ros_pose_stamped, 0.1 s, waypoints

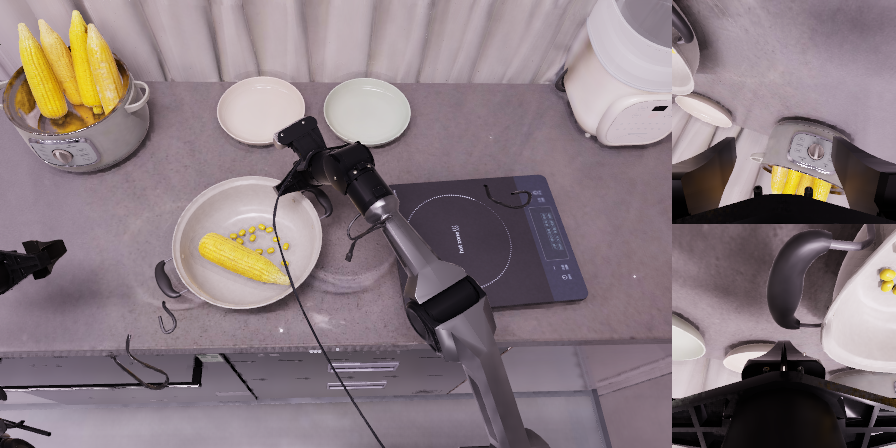R 538 25 81, 52 36 -78, -58 81 -1, 0. L 324 431 174, 69 -19 -70, -4 95 -31, 81. Camera -2 -5 847, 48 -4 -88, -4 -100 2
right_pose: {position: {x: 0.5380, y: 0.0254, z: 0.0809}, orientation: {x: -0.288, y: 0.898, z: 0.099, w: 0.318}}
right_gripper: {position: 0.0000}
left_pose: {position: {x: 0.3236, y: 0.4313, z: 0.1744}, orientation: {x: -0.078, y: 0.918, z: -0.136, w: 0.364}}
left_gripper: {position: 0.0807}

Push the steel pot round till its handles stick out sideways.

right_pose: {position: {x: 0.5287, y: 0.0279, z: 0.0772}, orientation: {x: -0.287, y: 0.895, z: 0.101, w: 0.327}}
left_pose: {position: {x: 0.3237, y: 0.4319, z: 0.1745}, orientation: {x: -0.074, y: 0.918, z: -0.136, w: 0.366}}
left_gripper: {position: 0.0800}
